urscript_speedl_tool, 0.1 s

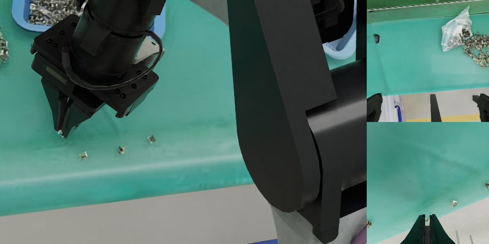R 32 683 311, -21 92 -32, 81 -1 -58, 4. L -298 398 245, -6 87 49, 99 1 11, 90. Camera 714, 19 89 42, 98 -21 0

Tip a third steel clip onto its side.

speedl(in_tool([0.012, 0.005, 0.036, 0.01, 0.00, 0.03]), a=5) # right
rq_move(255) # right
speedl(in_tool([0.000, 0.000, 0.000, 0.00, 0.00, 0.00]), a=5) # left
rq_move(0) # left
